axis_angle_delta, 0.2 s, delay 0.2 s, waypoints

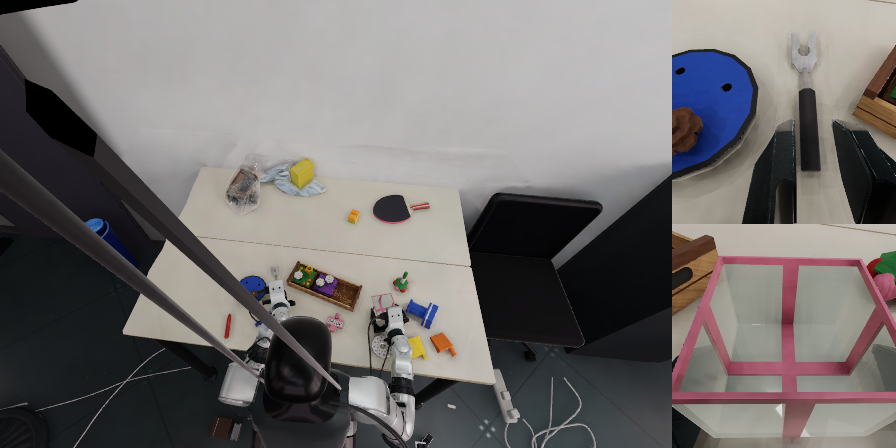R 314 -218 15, 91 24 -35, 26 -97 0, 83. L 333 153 40, 81 30 -50, 33 -94 -2, 22. Camera -119 -57 1012, 62 3 -79, 8 -100 3

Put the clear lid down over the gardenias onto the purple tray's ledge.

right position: 0.0 0.3 0.1; rotation: 0.72 -0.63 0.29 0.8; gripper: 6.5
left position: 0.0 0.0 -0.1; rotation: -0.32 0.09 0.94 0.3; gripper: 2.1
